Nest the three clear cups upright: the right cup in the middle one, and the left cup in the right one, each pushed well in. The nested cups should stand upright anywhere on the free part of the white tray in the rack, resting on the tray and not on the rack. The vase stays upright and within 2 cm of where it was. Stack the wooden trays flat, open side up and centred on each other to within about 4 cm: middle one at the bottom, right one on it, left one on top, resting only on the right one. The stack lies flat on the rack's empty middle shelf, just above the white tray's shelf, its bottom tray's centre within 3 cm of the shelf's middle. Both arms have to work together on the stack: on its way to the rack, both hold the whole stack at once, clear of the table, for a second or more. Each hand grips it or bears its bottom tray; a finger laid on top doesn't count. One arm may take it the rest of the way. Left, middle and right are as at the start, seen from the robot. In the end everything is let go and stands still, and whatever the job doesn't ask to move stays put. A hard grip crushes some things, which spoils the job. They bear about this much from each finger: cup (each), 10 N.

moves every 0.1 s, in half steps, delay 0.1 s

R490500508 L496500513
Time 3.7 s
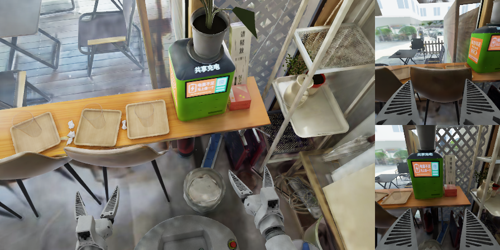C562 R556737334485540590599505514118e563682174 L428731314484536592599504516119e455681154

R481498515500498500500 L491502527496498499500
R457494535498494498500 L479502559492496497500
R438492552498492498500 L471498584491496496500
R423488566498492498500 L463492607491496496500
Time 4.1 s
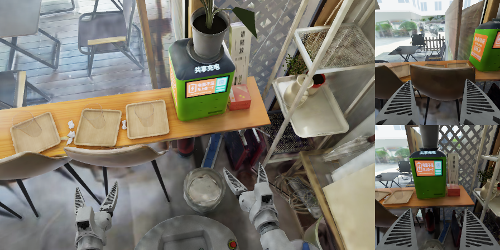C562 R548738340483542589598505517118e563691180 L424734323482543589598503518119e451697166

R416486573499490496500 L460488621492494497500
R415482576501490496500 L459486627492494497500
R415480580501490496500 L463490628491496496500
R415486578498490498500 L464496626496496497500
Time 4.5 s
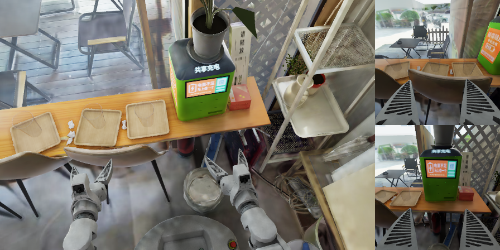C562 R530737353477545586597504524118e562711197 L416737344480551584598502522119e441722197

R452486552 L478494577496496497500
R454488551502496498500 L479502573491496496500e363470585
R431500557499492496500 L474520591483496495489e344458611
R414500570499490496500 L445530618478492496489e347452652
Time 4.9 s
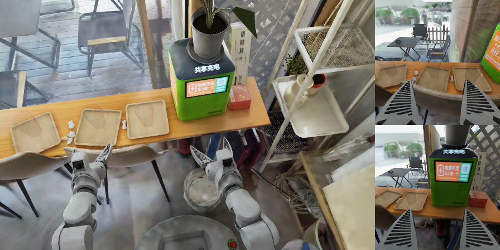C562 R517737363473547584596503529118e556722217 L415738358481552583597500522112e430725220

R414502572498490498500 L429536640476490496500e367444676
R413506570496490497500 L416534652478488496500e393438682
R411510566496490497489 L422522643484488499500e425436659
R411512566498488498489 L441510616492490501500
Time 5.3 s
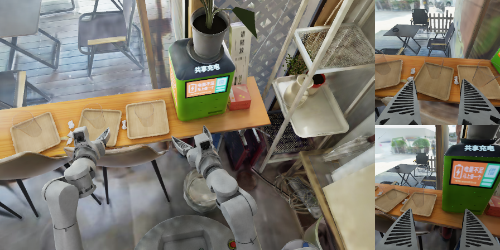C562 R499740375467550580593502537112e548727237 L405748382478565573596501528107e414718242

R410520561496488497500 L470506576496496499500
R402522558496486497500 L475500548498496500500
R401522556496486497500 L486496524
R401524556496486497500 L494496511e477480506
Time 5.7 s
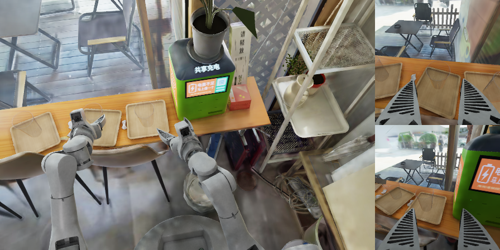C562 R482747387463554575590500544107e542726252 L401750393477567571595501530107e409712255

R408522551496486499500 L497496504e474480497
R417520546498488500500 L488496500
R439510534500492500500 L496496501
R456504521500494500500
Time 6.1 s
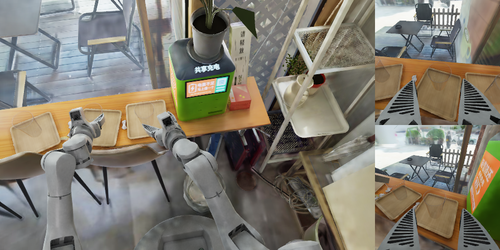C562 R467752395458556571586500551107e537723263 L401749393477566571595501530107e407710255

R476498508
R487496502 Le488490500
R492496499 Le488490500
R492496499
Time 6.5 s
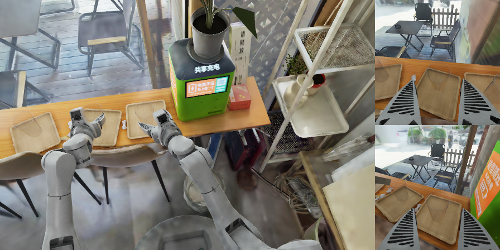C562 R464753397458557571586500552107e535722266 L400749393477566571595501530107e406709255

R492496499
R492496499
R494498499
hold
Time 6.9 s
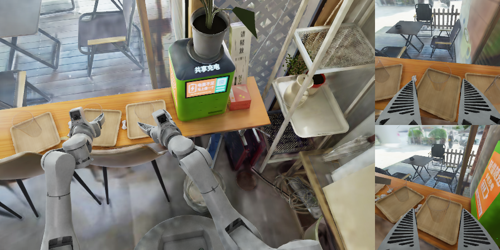C562 R464752396457556571585500552107e535722266 L401749393477566571595501530107e406709255

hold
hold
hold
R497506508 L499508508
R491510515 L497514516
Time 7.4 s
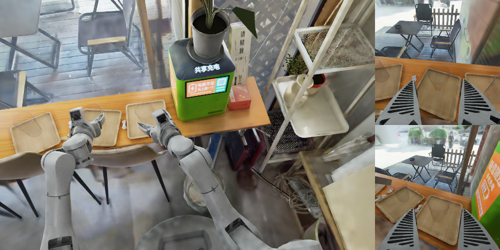C562 R463753397457556570585500552107e535722267 L401750394478567571596500530107e405708256

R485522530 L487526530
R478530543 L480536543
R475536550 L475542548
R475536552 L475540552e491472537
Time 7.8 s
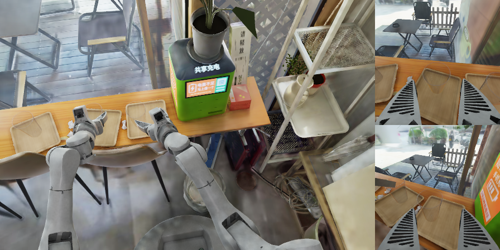C562 R458759404457556570585500553107e533719271 L400758401478567571596500529107e405705260

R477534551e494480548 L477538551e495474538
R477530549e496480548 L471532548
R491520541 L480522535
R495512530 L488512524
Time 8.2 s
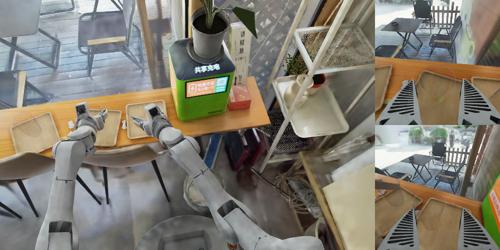C562 R453766412456556570585501553107e531716278 L396766410477567571595501530107e404702266

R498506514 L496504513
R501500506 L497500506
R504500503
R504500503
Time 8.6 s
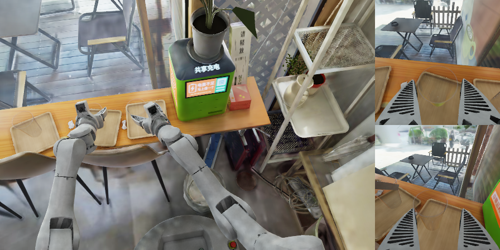C562 R452766413456556570585500553107e530715280 L396766411477567571595500530107e405701268

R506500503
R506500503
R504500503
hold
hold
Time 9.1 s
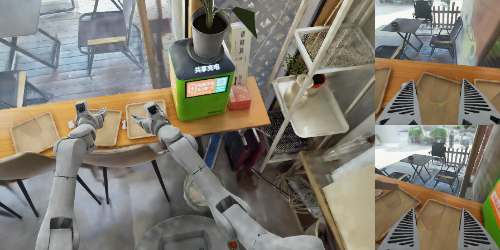C562 R453766414457556570585500552107e530714280 L396766411477566571595501530107e405701268

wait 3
R489502494
R477502490
R464498500
R459498515
R465494524
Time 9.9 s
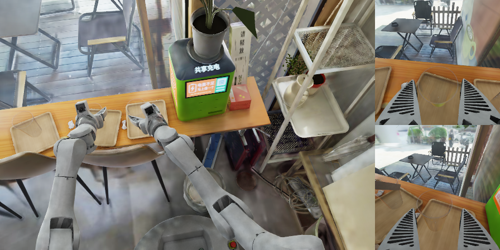C562 R448767414457557570585500552107e528712282 L396766411477566571595501530107e405701268

R475492526e495476538
R487494516e505488527
R504496513
R503498505
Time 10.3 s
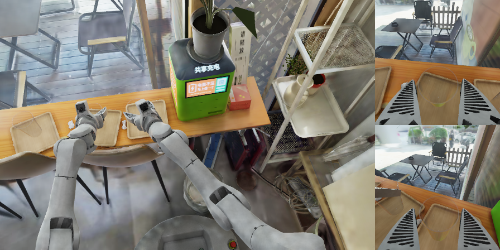C562 R445766417457556570585501552107e526709286 L396766411477566571595501530107e405701268

hold
hold
hold
R500500500498500502487 L500500500498500500487
R500500500498500502487 L500500500498500500487
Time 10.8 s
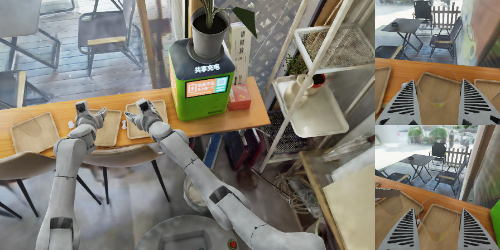C562 R444766417457556570585501552100e526709286 L396766412477567571595501530100e405701268

R500502500500500500487 L502500498500500500488
R500502498500500500494 L502502498500500500495
L500504498
Re515504509
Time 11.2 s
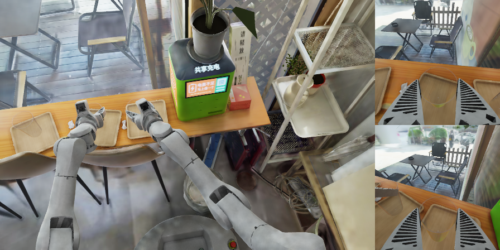C562 R444766418457556570585501552088e527709286 L396766412477566571595501530089e405700268

R500488498e516504511 L500494498
R507474505 L500486498
R502448500 L502466500
R503430496 L502450500
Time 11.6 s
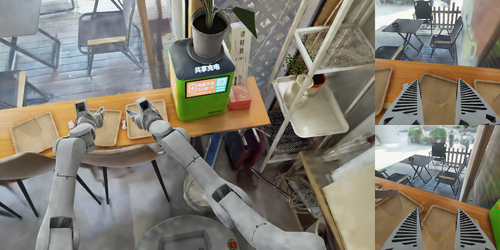C562 R445762417457557570585501552088e529710287 L395764411476567571595502530089e404700268

R522420490 L503438505
R538420482 L504440503
R565440467 L503454505
R583456456e560540484 L505466505
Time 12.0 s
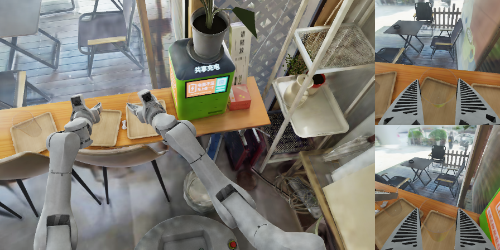C562 R453745415457556571586501552088e533713287 L395753411476567571595502530089e404699269

R596470450e568542482 L506480503
R602470451 L506490503
R599472446 L506496501
R593472443 L504496501
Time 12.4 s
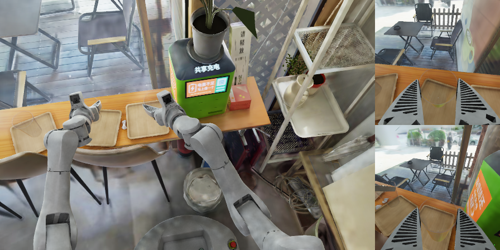C562 R474737406457556571586501551088e545719284 L395752411476567571595502530089e403698269

R585476446 L504496501e492490501
R578476449 L504496501e490488500
R570482470e595502515 L493492503
R550490480e565498510 L500496502
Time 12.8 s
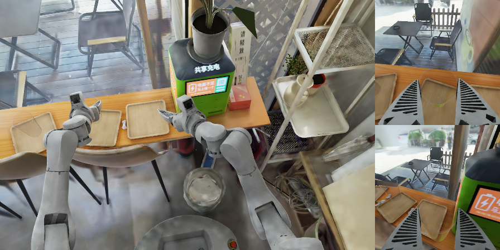C562 R489732397456556570586502552088e558722283 L396751411477567571595501530089e403697269

R520498489
R503500494
R495500493
R493500493
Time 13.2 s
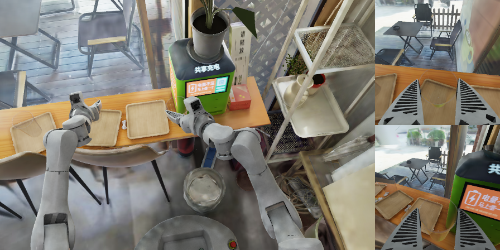C562 R492731397457556571586501551088e565722284 L396751411477567571595501530089e402697269

R493502493
R493502493
R493502495
R496500497
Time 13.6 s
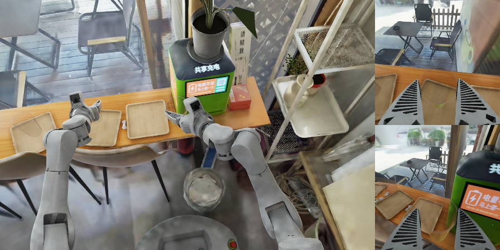C562 R492732396457556570586501552088e565722284 L396751411477567571595501530089e402697269

hold
hold
hold
L512502502500502500500
L524502502500504500500
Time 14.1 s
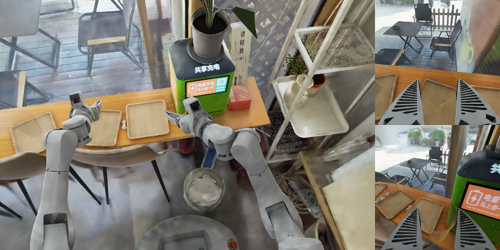C562 R491732396457556570585501552088e565722284 L396751411477567571595501530089e403697269

L554500505500510498500
L582502506500514498500
L603506504498518500500
L613510504498520500500
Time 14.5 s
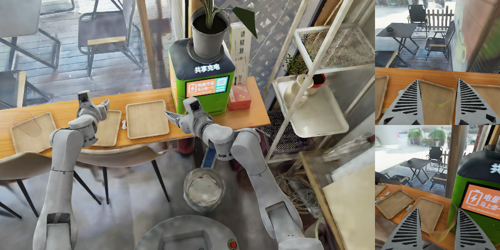C562 R491732396457556570585501552088e565722284 L410751413483566573598501522089e405698271

L615506506500520500500
L614502508500520500500
L612502508500520500500
L610500509500520500500
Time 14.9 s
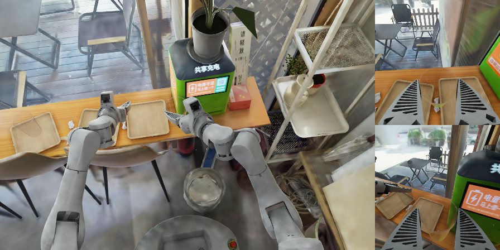C562 R491732396457556570585501552088e565722284 L433752414494567574600500508089e409700274

L604504508500518500500
L600508510502518502500
L566532508502512502500
L532548506
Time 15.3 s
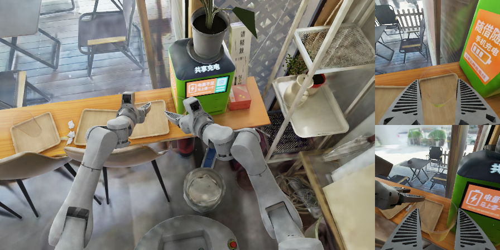C562 R491732396457556570585501552088e565722284 L453756415503567575600501496089e413700277

L506556501
L502558498
L498540500
L496524497
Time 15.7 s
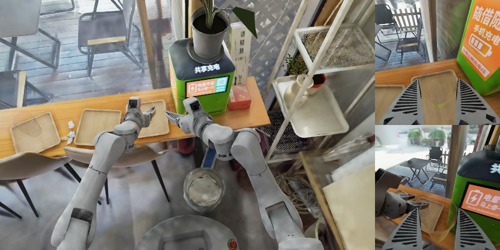C562 R491732396457556570585501552088e565722284 L454765416503566575600500496089e414702277

L496510497500500500520
L496506497500500500520
L494504499500500502511
L496504499
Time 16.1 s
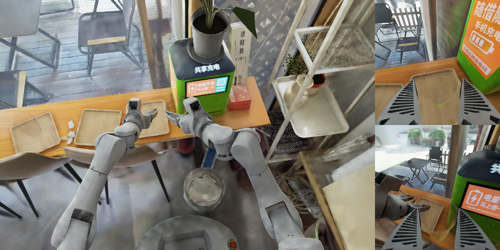C562 R491732396457556570585501552088e565722284 L454766415503566575600500496107e414702277

L496504499
hold
hold
hold
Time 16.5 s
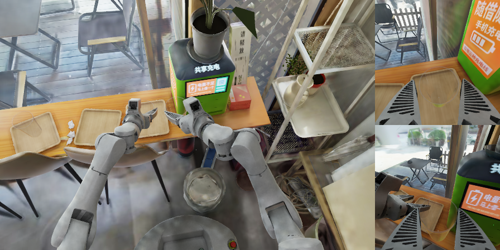C562 R491732396457556570585501552088e565722284 L453766416503566575600501496107e414702276

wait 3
L500492490
L500482480
R489500506 L492462456
R478500510e512488522 L487450437500498498500
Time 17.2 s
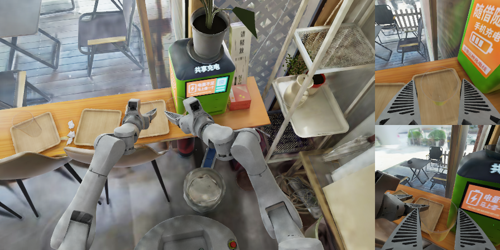C562 R491732396457557570585501552088e565721285 L452762412502566575600501496107e413703273

R457498523e504482535 L457452435500492500500
R453496538 L434462440502488500500
R440492540 L409472453504484501500
R434490541 L397484462504482501500
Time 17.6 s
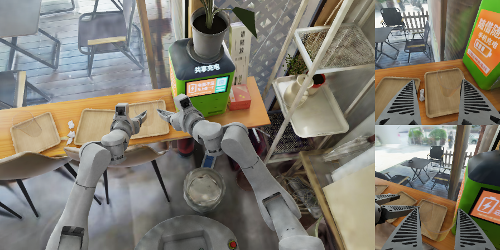C562 R480732401456557570585501552088e563718291 L439752401496564577600501505107e408707263

R432490541e472470544 L392488467502480500500
R432490541e474468544 L393486471504478499500
R439488546 L391490475504478499500
R435488543 L391494475504478499500
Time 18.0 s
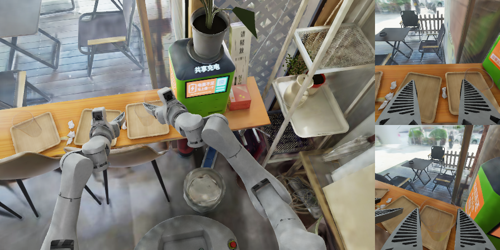C562 R467732408457557570585501552088e555713298 L416749396483562577598501520107e404708254

R431490536 L388498478504476501500
R431490536 L388504480504476501500
R446490527 L381506483504476503500
R462490520 L381506485504476503500e506510487
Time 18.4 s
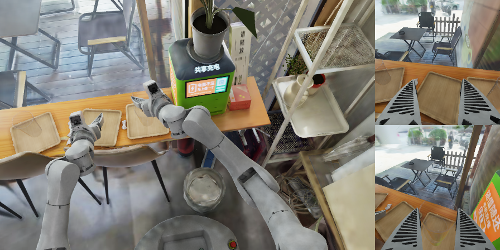C562 R455731414457557570585501552088e547707302 L393749392470560575593501536107e402708248

R480494509 L383506485504476501500e510512492
R491496503 L393514485502476498500
L389510486502476500500
L384502488504474503500
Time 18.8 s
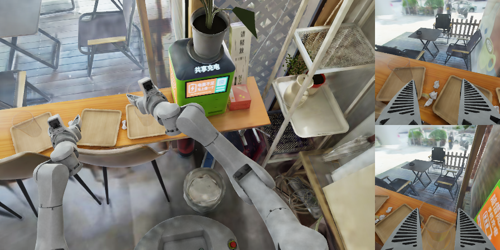C562 R452731415457557570585501552088e545705303 L369752389458558569586502551107e402708247

Re507496507 L378498489506474503500
Re509496508 L378498489506474501500
R505500505 L386496490506476501500e502496521
L395494494506478503500e504496525
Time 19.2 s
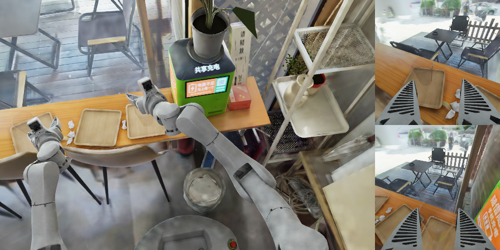C562 R452731416457556570585501552088e545705304 L345753385444556562575502566107e401707249

L433498498504486501500
L455492500504490499500
L475490502
L487488504
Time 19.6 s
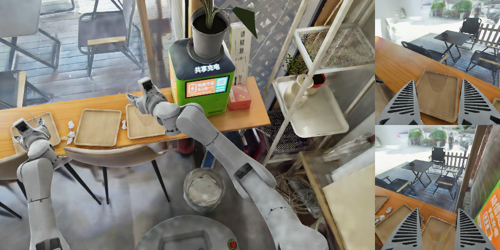C562 R452731416457556570585501552088e546705304 L335754385440555558570501571107e401706251

L495490503
L495490503
L495492503
L497492504
L498494502
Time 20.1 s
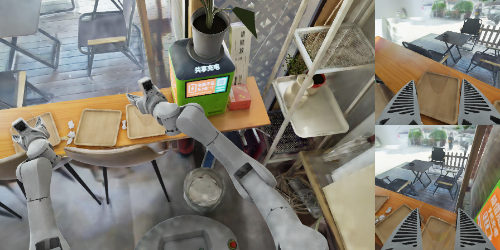C562 R452731416457556570585501552088e546705304 L335753385440555558570501571107e401706251

L498496500
hold
hold
hold
